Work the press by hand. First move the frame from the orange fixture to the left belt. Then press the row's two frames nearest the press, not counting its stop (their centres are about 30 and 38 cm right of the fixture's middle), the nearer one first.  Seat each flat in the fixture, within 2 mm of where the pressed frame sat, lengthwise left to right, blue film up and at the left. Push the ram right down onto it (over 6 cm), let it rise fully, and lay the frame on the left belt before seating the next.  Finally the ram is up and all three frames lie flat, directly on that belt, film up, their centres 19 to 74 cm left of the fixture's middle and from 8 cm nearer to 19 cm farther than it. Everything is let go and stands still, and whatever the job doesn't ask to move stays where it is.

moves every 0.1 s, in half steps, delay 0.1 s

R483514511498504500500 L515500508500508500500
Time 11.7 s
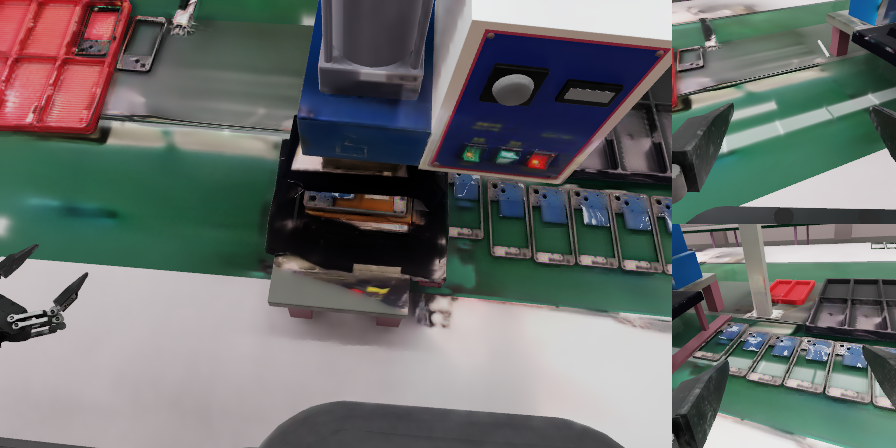C565 R628667295474526593596499528089e602635148 L403667318544527586588505453088e414674181

R467528522498506500500 L533500515498514500500
R446536529498506500500 L544502521498520500500
R442538532498508500500 L550502522498522500500
R436540533496508503500 L549502525498522500500
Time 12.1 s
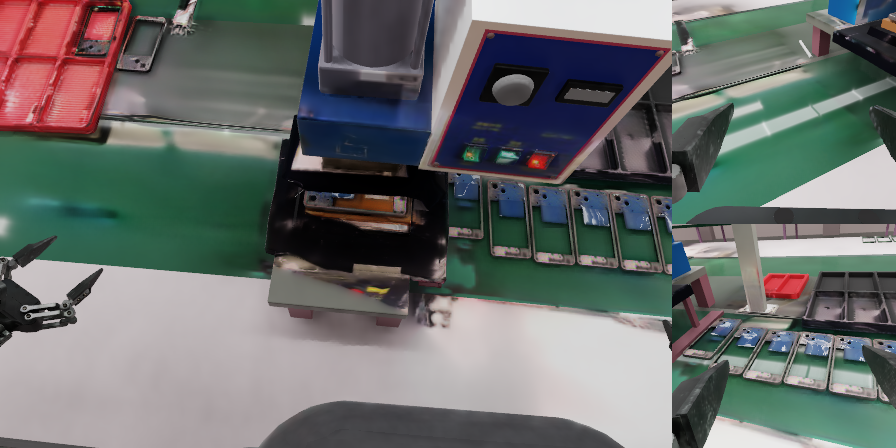C565 R623673300480528594598498522089e601636147 L410668321552529580583505444088e409673184

R455524521 L531500515498514498500e466480514
R455522521498504502500 L531502515498514498500e464478516
R454534528498508500500 L542506520498518500500
R434540533498506502500 L552504524498524500500
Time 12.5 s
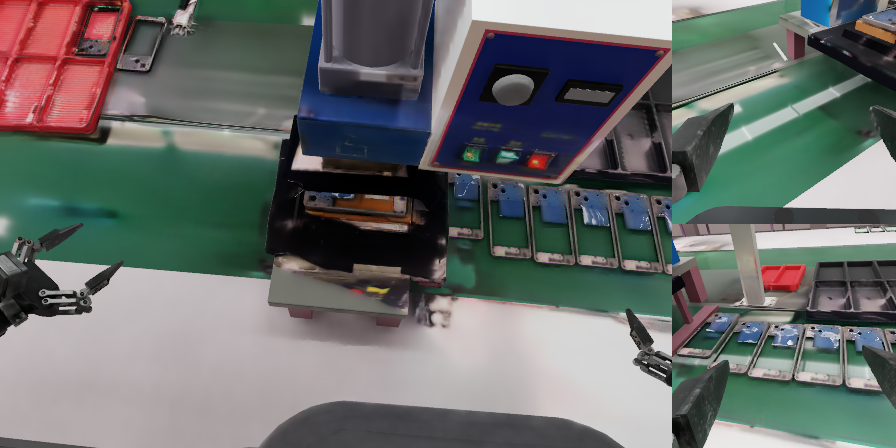C565 R617678304485530594599498517089e600638148 L416668324560529574577504436088e402670187

R451526524498504502500 L535502517498516500500
R451526524498504502500 L531502517498514500500
R450534528496508501500 L542502520498520500500
R436538533496508503500 L550502524498524500500e449468549
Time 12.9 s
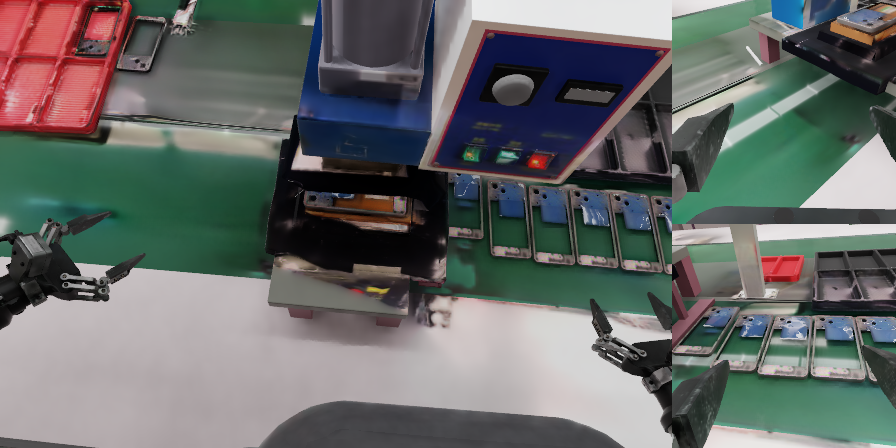C565 R607686310491532594599498510089e602643150 L426668328571531564566504425088e394667196

R451522524 L533502517498514500500e465472532
R450524526499504504500 L533506517498514500500
R450536530498508502500 L542502522498520500500
R433536535499506504500 L549502525498524502500
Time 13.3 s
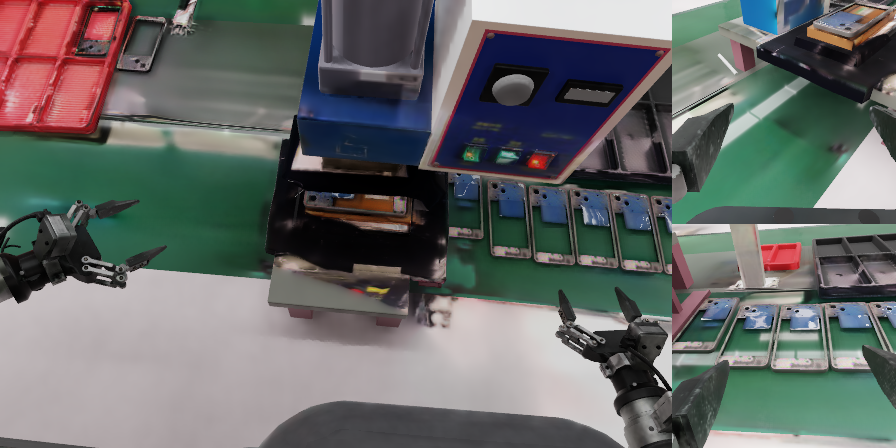C565 R599693315497534594600498504089e604651154 L435668332578531553555503417088e386662204

R451526524 L531502517498514502500
R452522526498504502500 L533504515498514500500
R452534530496508501500 L544502519498520500500
R435538537499508504500 L549504525498522502500e457440574
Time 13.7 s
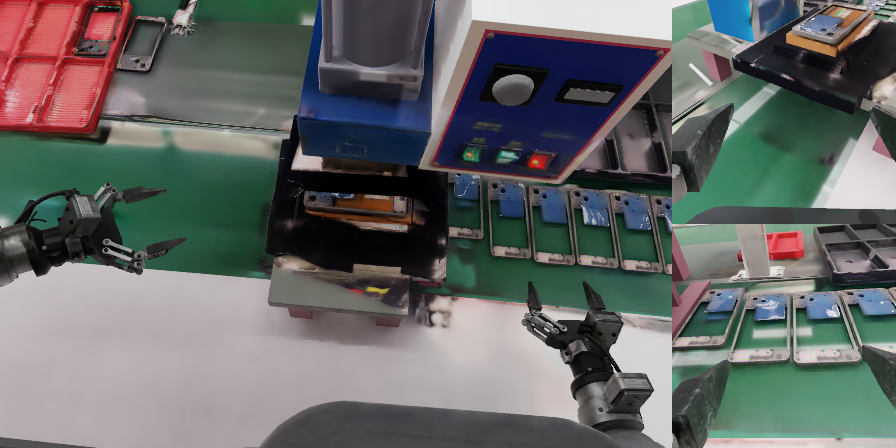C565 R592699320501536593600498499089e605659159 L442669335584532544546503411088e381658213

R453526526501506504500 L531504517498514500500e471452549
R462534526499504504500 L535508519496516503500
R469548533498504500500 L551506526496524503500
R469548533498504502500 L547504525499524504500
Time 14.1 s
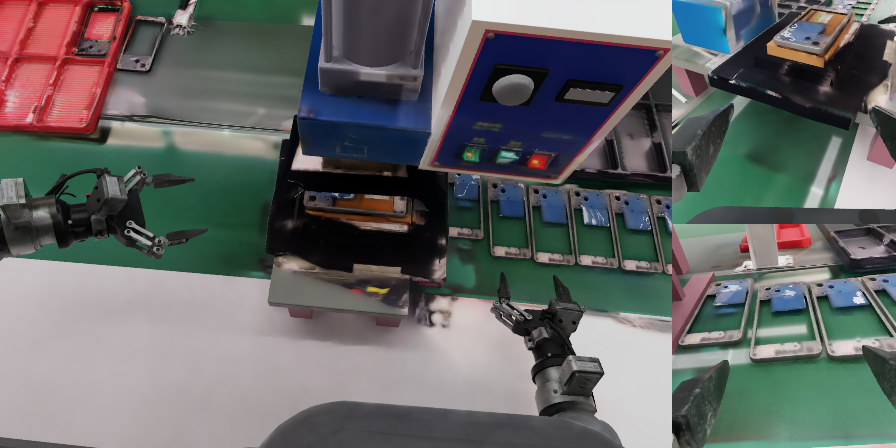C565 R582707326506537593600499494089e601672167 L453668340590533529530502405088e374647228

R480540528 L543512528497522505500
R494534523 L556508532496526503500
R499526516 L556496532500524500500e539586593
R499514508 L559484537502522498500
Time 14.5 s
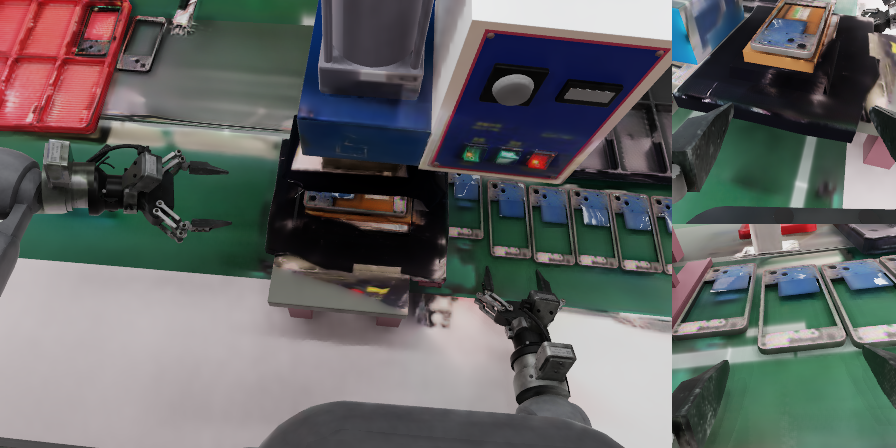C565 R580714331507538592600500492089e598679173 L463671344592536512513500401088e374646247

R498504502 L552494536500524502500
L551496530500522500500
L540502524500514502500
L533512517500510502500e515490542
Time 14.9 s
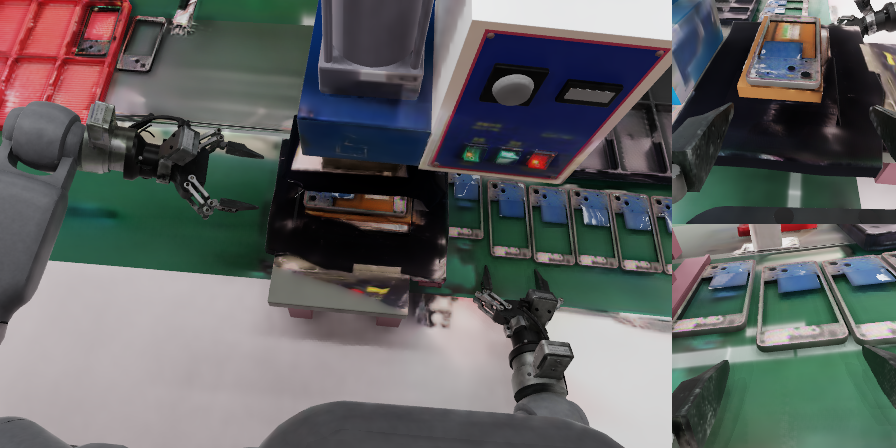C565 R580715332507538592600500492089e598680174 L474670349593537497497501400088e383656265

L532514511500508500500e508484535
L522516509498506502500
L519510507498506500500
L513506504
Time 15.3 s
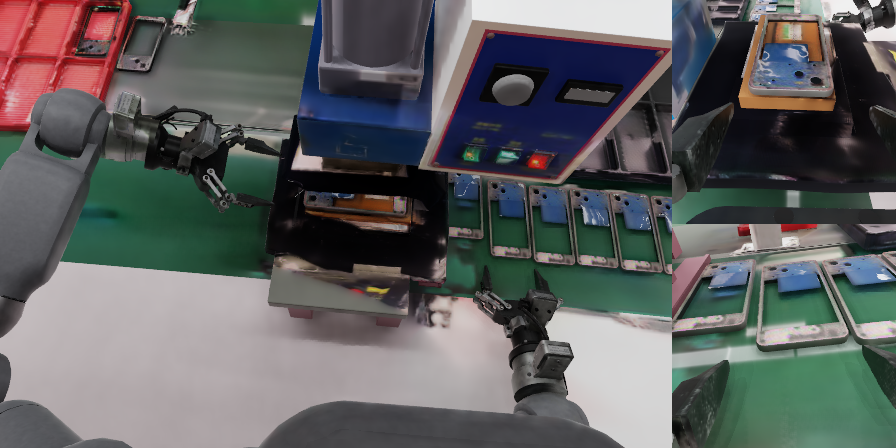C565 R580715332507538592600500492089e598680174 L480673351592538492491501400088e386655271

L507506503e493478505
L506508501e488472502
L504514499
L508510499
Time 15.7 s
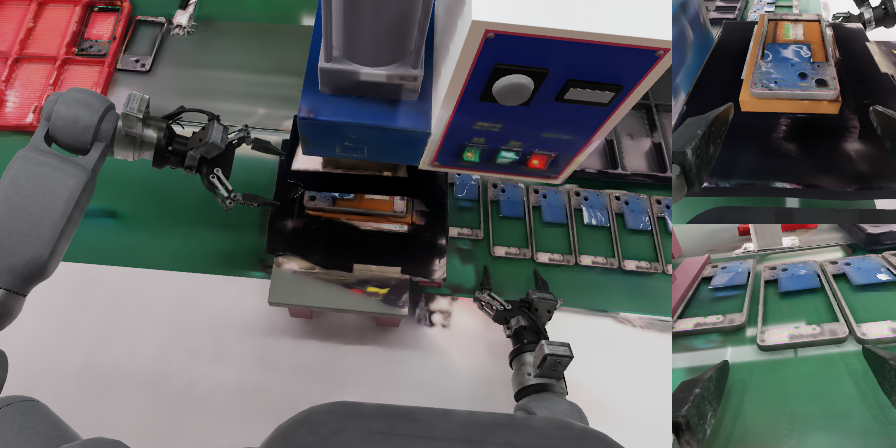C565 R580715332507538592600500492089e598680174 L481674352592537491490500401088e386653273

L508508499
L510510498e494486503
L508508499e492480503
L502504498
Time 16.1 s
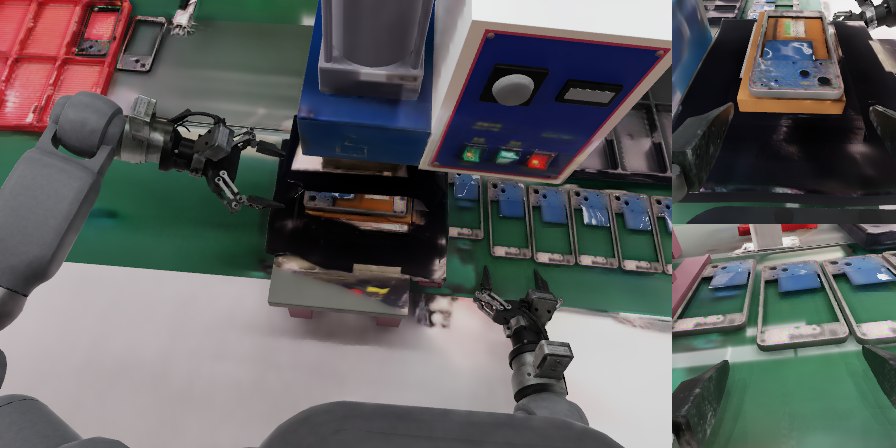C565 R579715332507538592600500492089e598680174 L483676352592537491490500401088e385652273

hold
hold
hold
R502510514
R506518527
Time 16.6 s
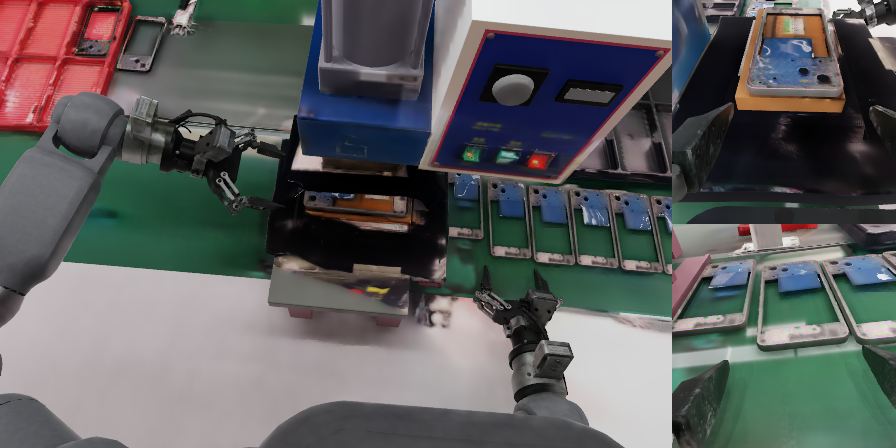C565 R579716332507538592600500492089e598681174 L483676352592537491490500401088e385651274

R507516533
R507510533
R505504530 L520506501e502488510
R504502528 L539514502500504500500e507494519
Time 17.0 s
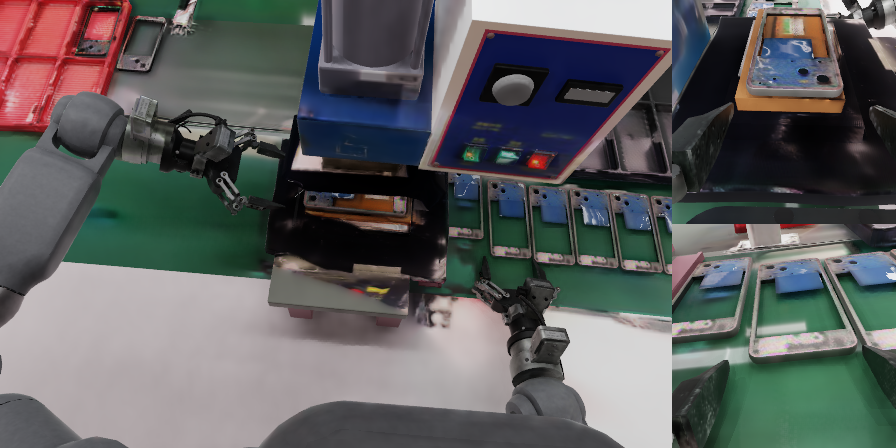C565 R581718338507538592600500492089e598685179 L484676352592537491490500400088e385651274

R504500526500500500493 L544516495
R504500524500500500493 L542510497
R502500514500500500476 L536504496
R499500506500500500479 L534502495
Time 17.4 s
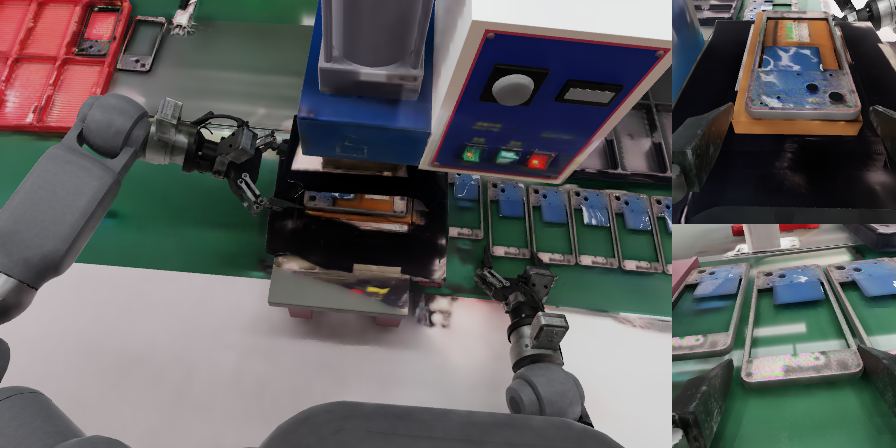C565 R581718343507537592600500492081e598687184 L492678352592537489489500401088e387650277

R498502500498500500485 L519502495500500500475
R500502500498500500487 L508502497500500500475
R502488498500500500487 L502502498500500500481
R501474496500500500487 L500502500500500502488e494486503
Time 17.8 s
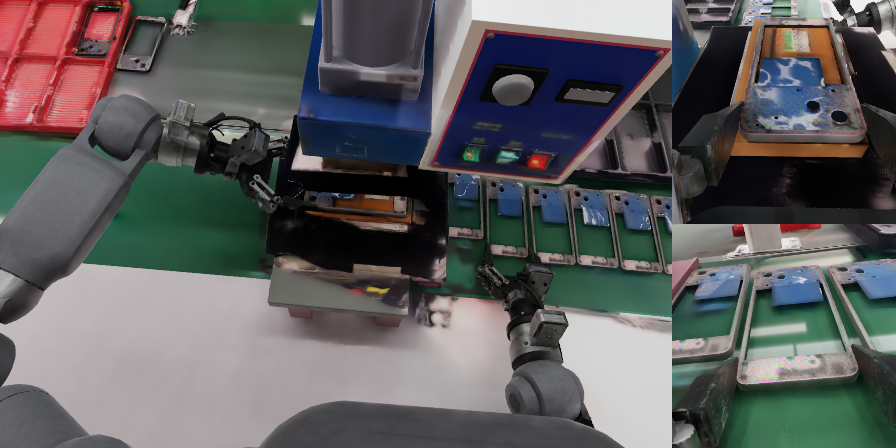C565 R581718343507538592600500492077e598688185 L495678351592537489488501401076e387651278

R501452496 L496486501500500500488e492480503
R504440497504502497490 L492470499500500498488
R504446497 L482464503
R502460498e516490499 L474468504
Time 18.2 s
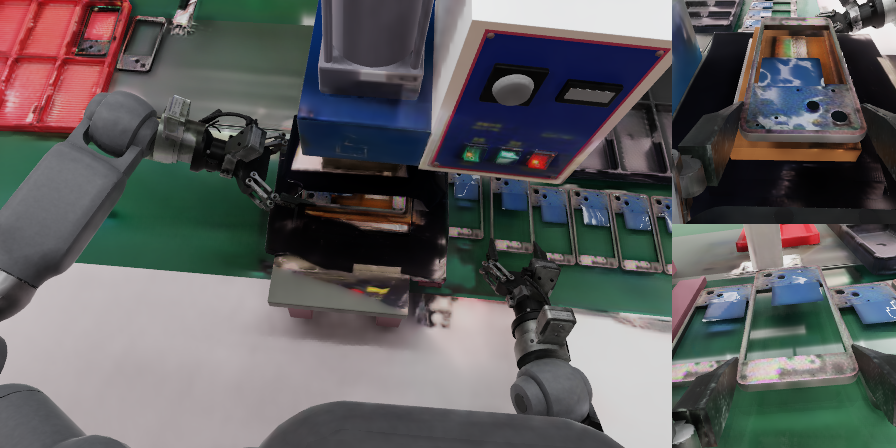C565 R581710343507537593600500492077e598687184 L494675351592537489488500401076e386648278

R502478498e516492501 L481480505
R500488500 L491494506
hold
hold
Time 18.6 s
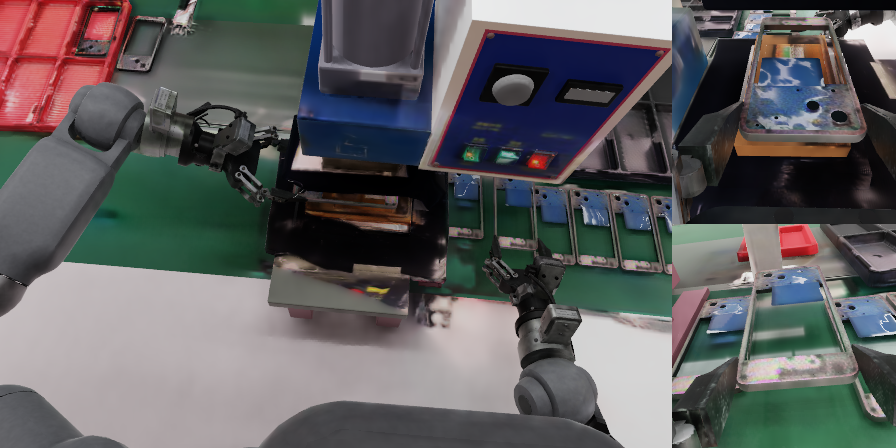C565 R581706342508537593600500492077e600687184 L491672351592537489488501401076e385647277

hold
hold
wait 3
L478500500500494498490
L453500499500488498490
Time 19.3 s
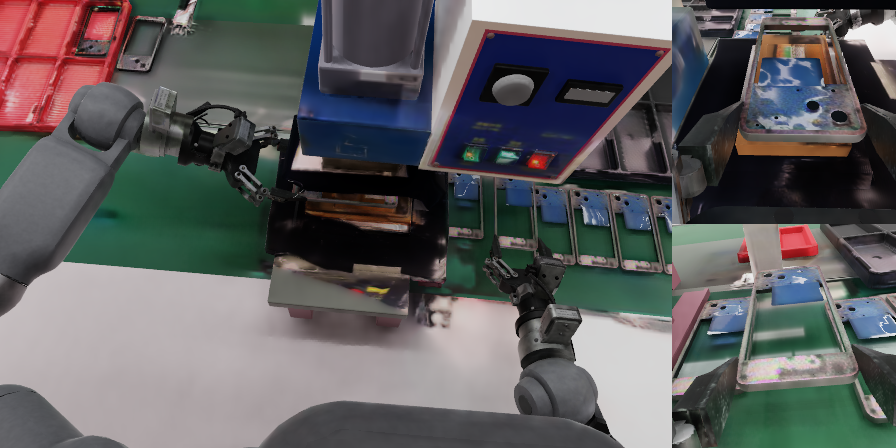C565 R581706342508536593600500492077e600687184 L491672352593536490489501401076e385646276

L433504499500484500490
L433502497500482500490
Re519490503 L430502495500482502490
Re521490503 L459502495500490502490
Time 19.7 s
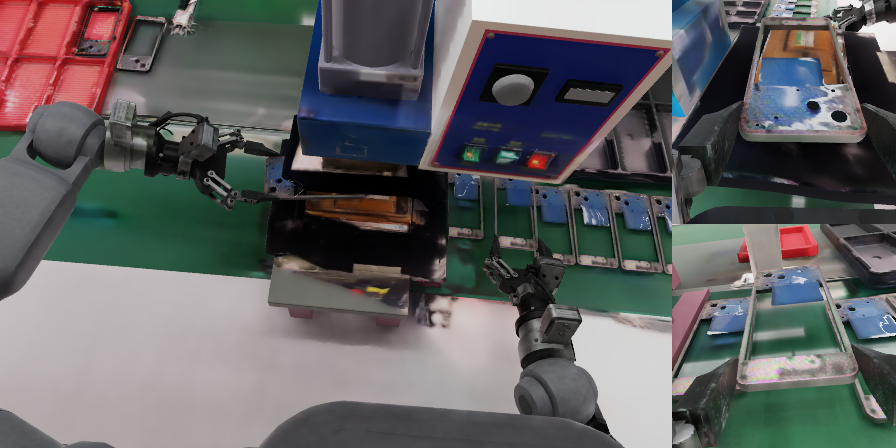C565 R581706342508537593600500491077e600687184 L477672352593535501501501400076e378642266

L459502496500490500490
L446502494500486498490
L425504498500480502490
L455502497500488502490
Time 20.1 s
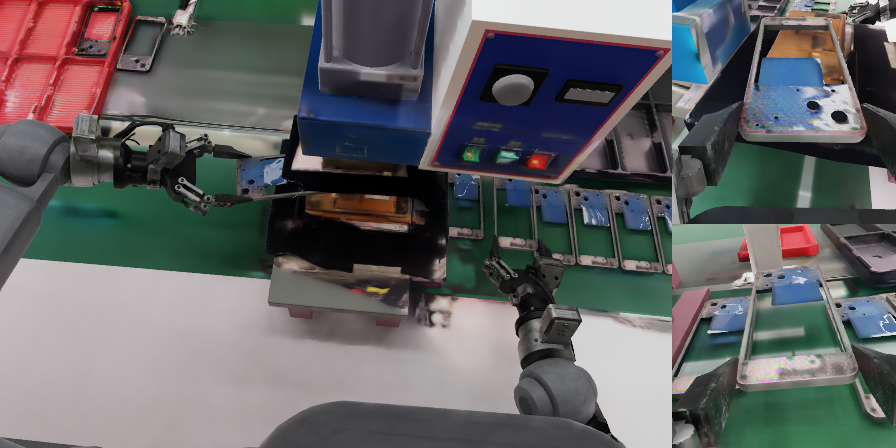C565 R581706342508537593600500492077e602686185 L466672352593535511512501401076e374637257

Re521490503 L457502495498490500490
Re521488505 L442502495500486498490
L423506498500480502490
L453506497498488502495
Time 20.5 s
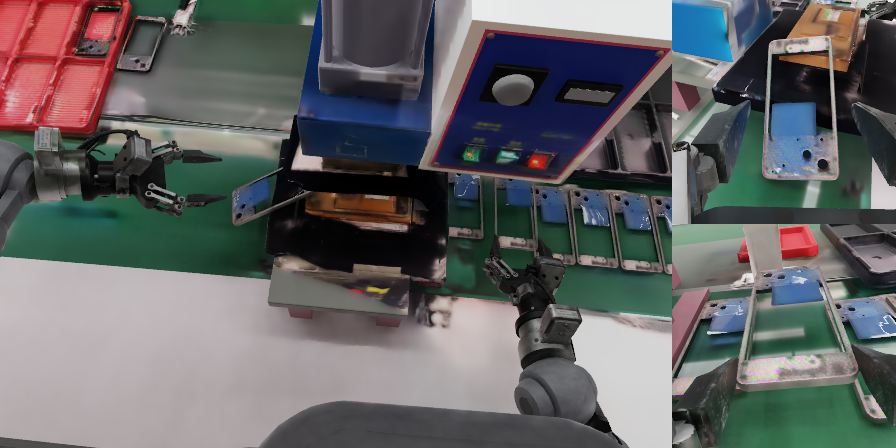C565 R581706342508537593600500492077e604685186 L454672352591535521522501402066e371630250

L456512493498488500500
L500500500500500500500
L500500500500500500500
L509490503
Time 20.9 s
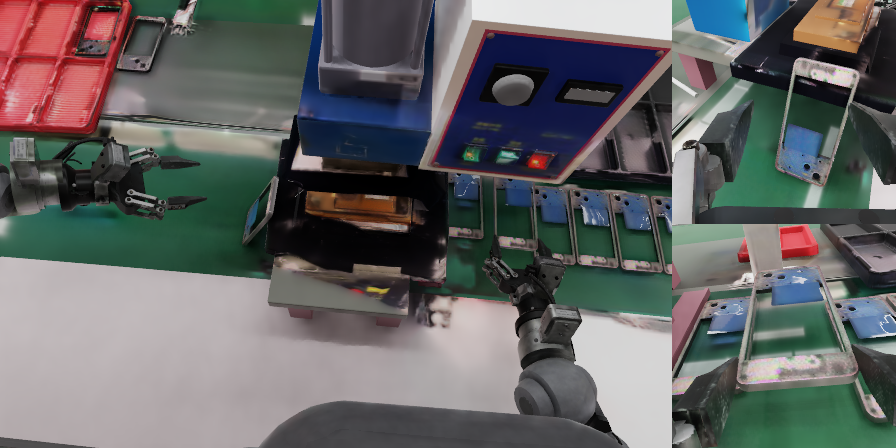C565 R581706342508537593600500492077e604685186 L448673352589537526527500404064e369626245

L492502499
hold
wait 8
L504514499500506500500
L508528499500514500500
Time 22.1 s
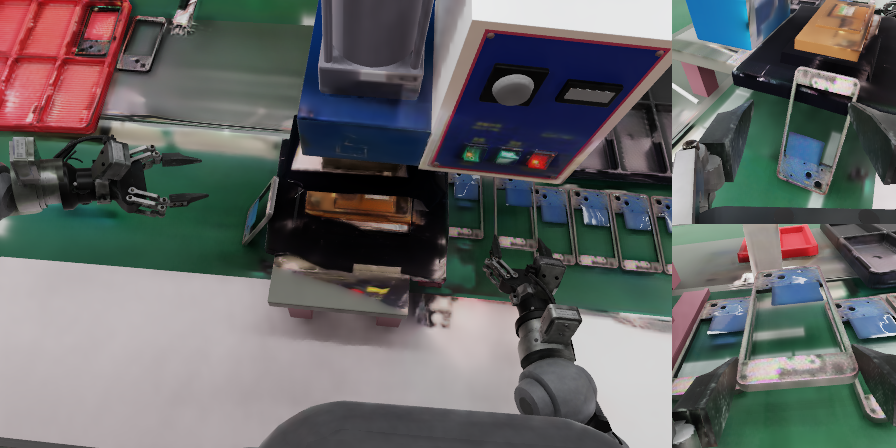C565 R581706342508537593600500492077e605684186 L449672352590534526528501404064e369626245

L511544502502522498511
L509556507501526496511
L511566508499528496517
L508564511500528498512
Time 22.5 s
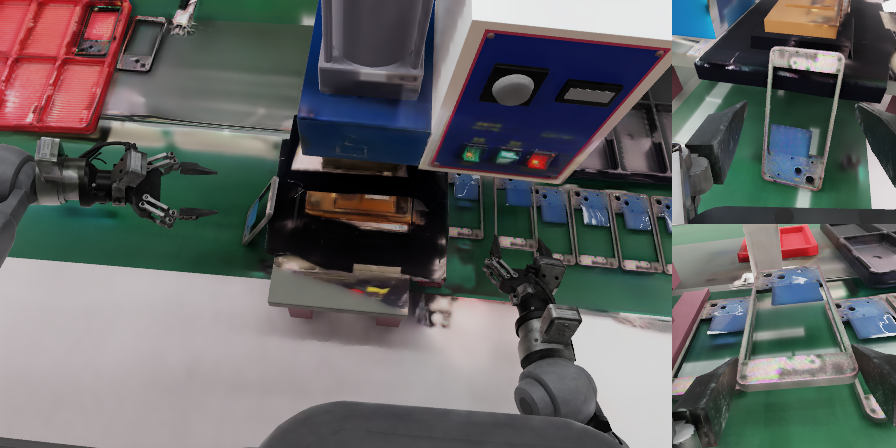C565 R581706342508537593600500492077e605684186 L453682350594533508508501400074e374638256

L502538514502516498507
L500530514502506500507
L501532506500506500505
L511534502498508500500
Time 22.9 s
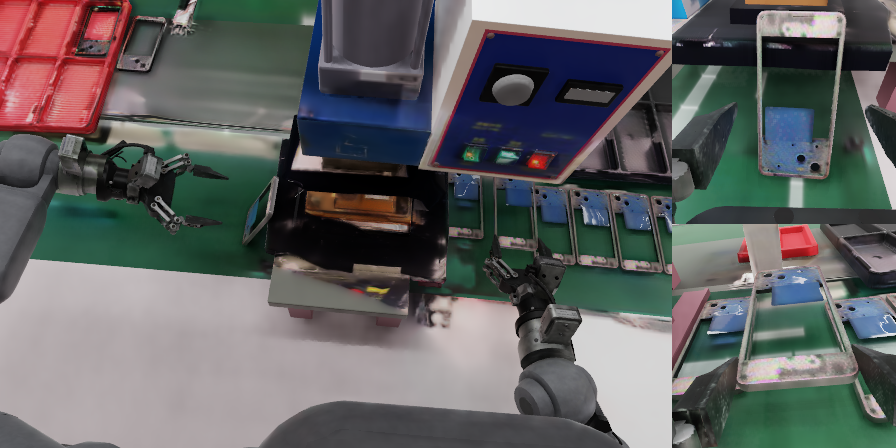C565 R581706342508537593600500492077e605684186 L455691351595532496495501400085e380646267

L505528503500506500500
L501522504500506500500
L498518502
L498516502e503498506
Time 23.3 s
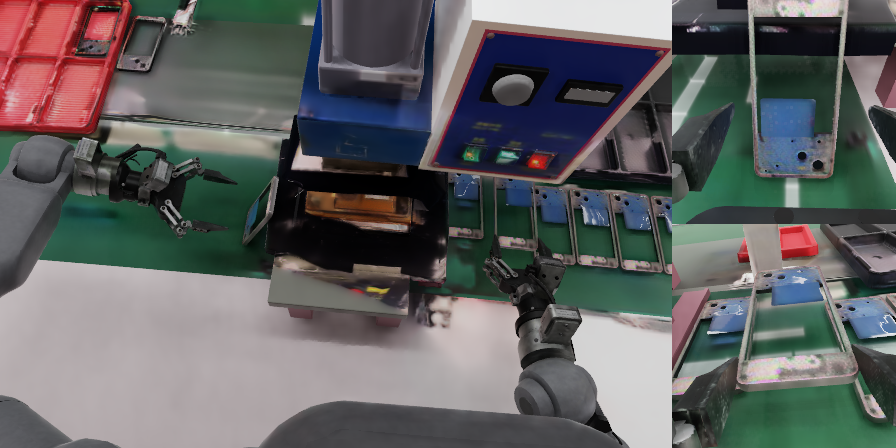C565 R581706342508537593600500492077e605684186 L457696351595531491490501400088e382644272

L500510502
L504512501
L502512502
L502510502
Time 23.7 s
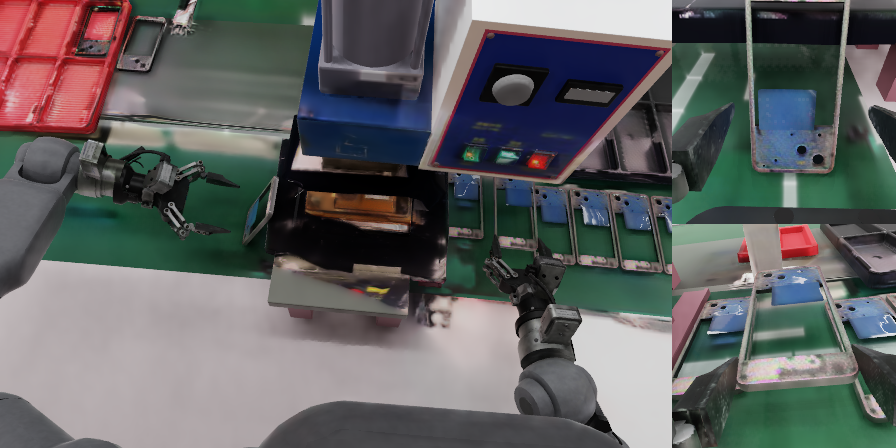C565 R581706342508537593600500492077e605684186 L458698351595531490490501401088e382644274

L500512502
L500508502
L498506502e499488504
L498502502e499488504
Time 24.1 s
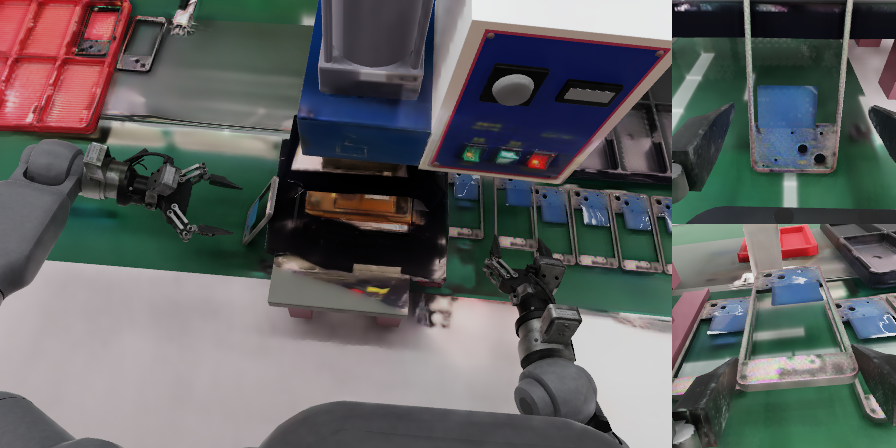C565 R581706342508537593600500492077e605684186 L458699351595531490490501401088e383645274

L494502503
L494498503
L496500503
hold
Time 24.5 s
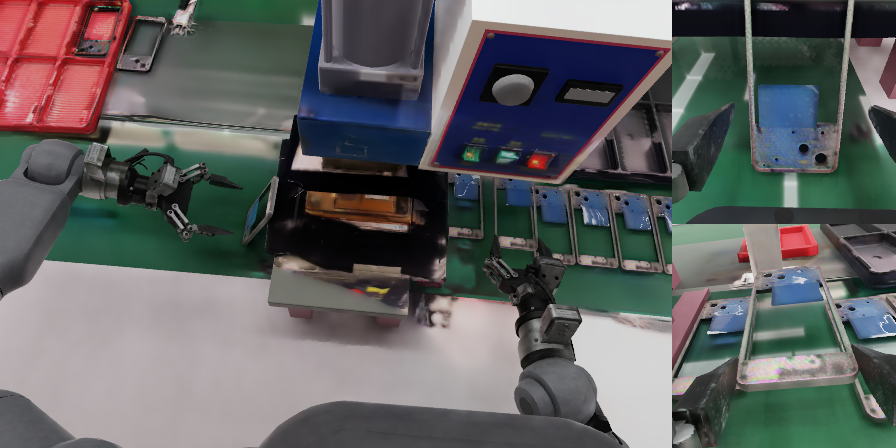C565 R581706342508537593600500492077e605684186 L458700351595531491490501401088e383644275

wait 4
L516504499
L534508499500502500500
L541510493
L539510494
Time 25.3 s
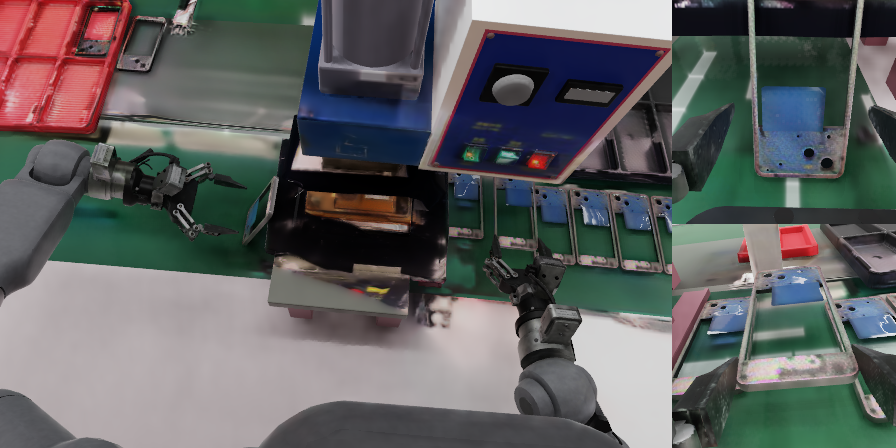C565 R581706342508537593600500492077e605684186 L461701352594532491490501400088e383644275

L531508493
L529508491
L519506493498502500476
L509502494498502500476
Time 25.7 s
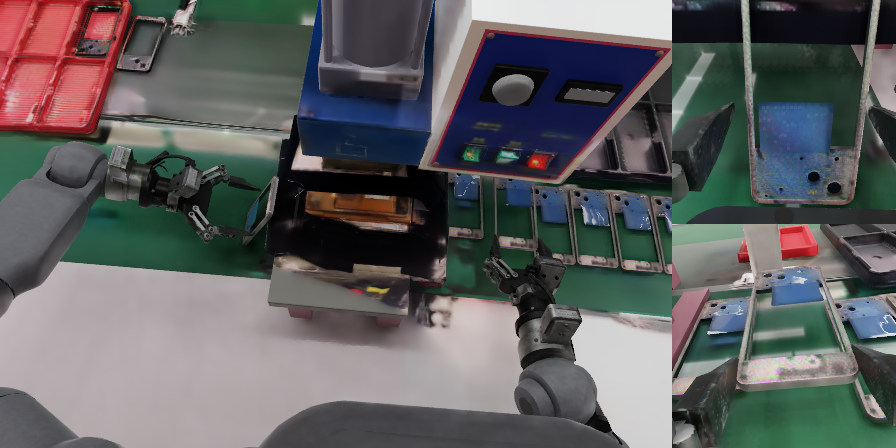C565 R581706342508537593600500492077e605684186 L466702351594531491490501401088e384645276

L503500495498502500482e499488506
L503500495500502500488e499488506
L496492499500502502488
L488482498500500500488
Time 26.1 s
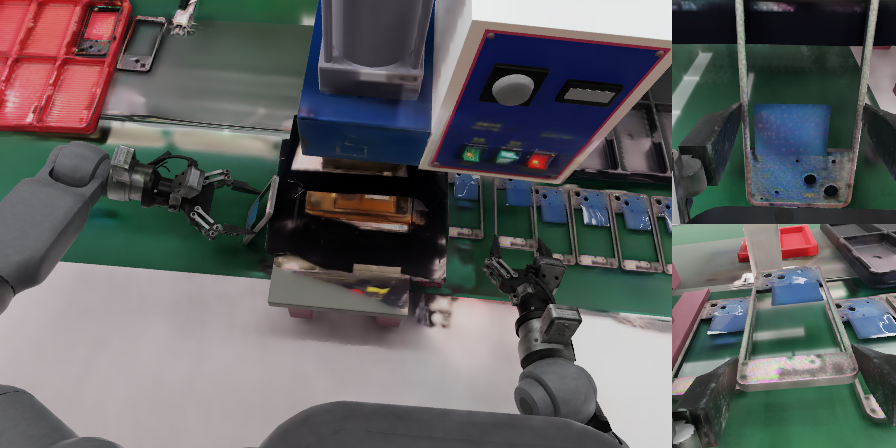C565 R581706342508537593600500492077e605684186 L467702351594532490489500401076e384643276

L480480503
L476484504
L479488505
L481490507
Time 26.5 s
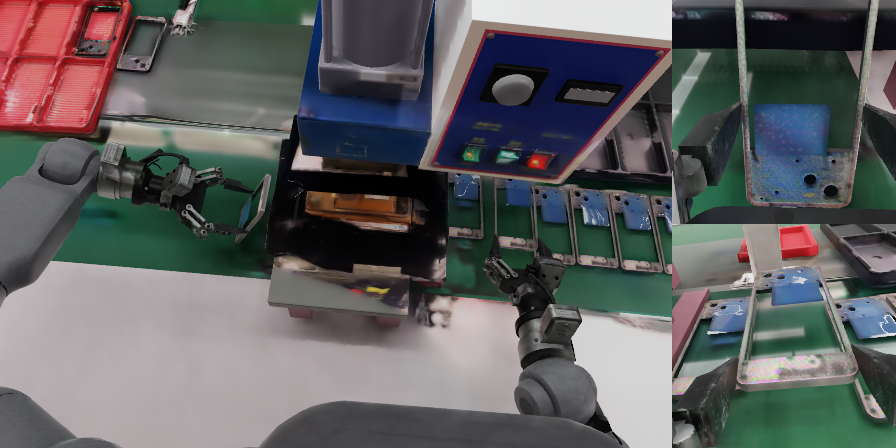C565 R581706342508537593600500492077e605684186 L464700350594532489489500401076e383642276

L485492506
L486492504
L486492504e499482506
L487492506e499482508
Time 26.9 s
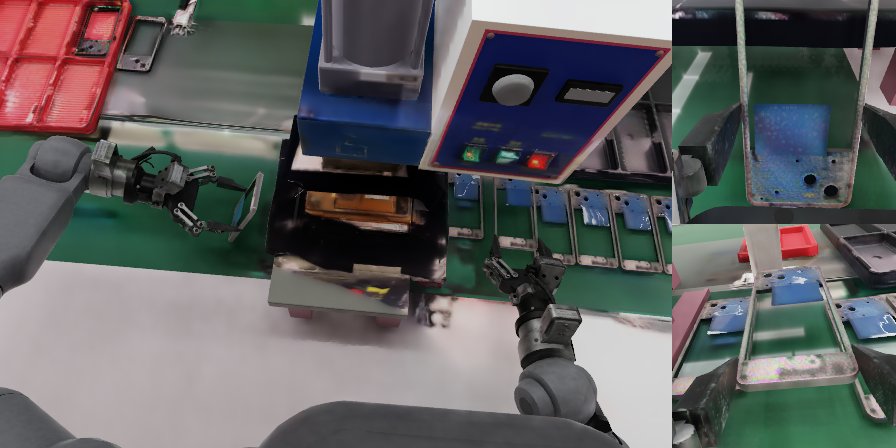C565 R581706342508537593600500492077e605684186 L461698351594532490489500401076e383642276

L486496504
L490494502
L494496503
L498496502
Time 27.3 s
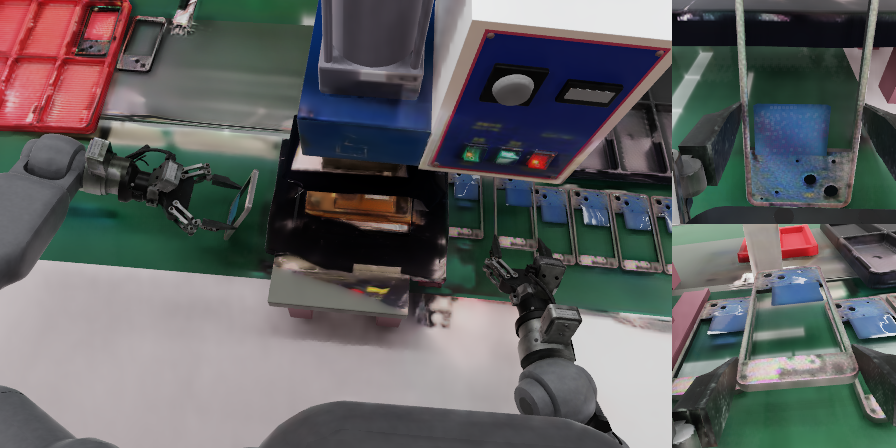C565 R581706342508537593600500492077e605684186 L459698351594532490489500401076e382640276

hold
hold
hold
hold
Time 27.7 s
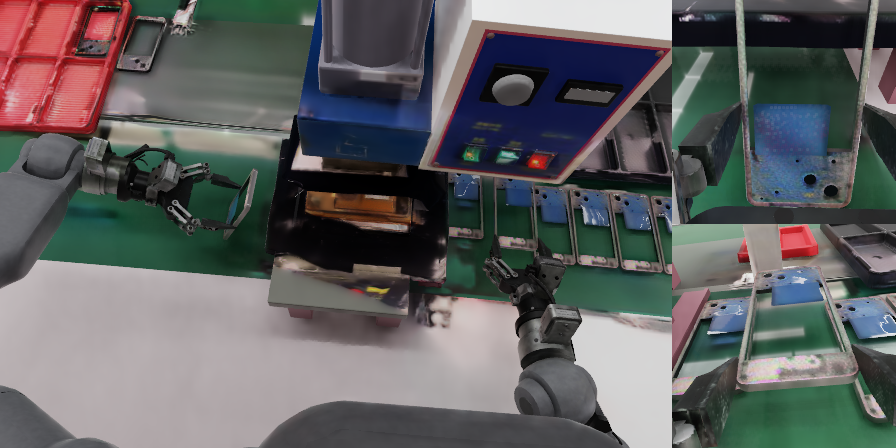C565 R581706342508537593600500492077e605684186 L459698351594532490489500401076e382640276

hold
hold
L494502501499496506490
L488504504500492512490
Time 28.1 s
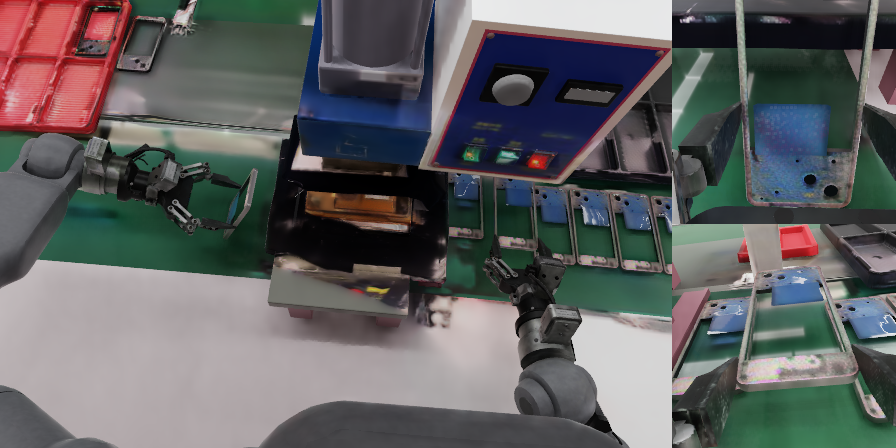C565 R581706342508537593600500492077e605684186 L459697351594532490489500401076e382639276

L482506503501486520490
L480508503502482526490
Re515492506 L480506499500482528490
Re517492505 L484504499500482528490
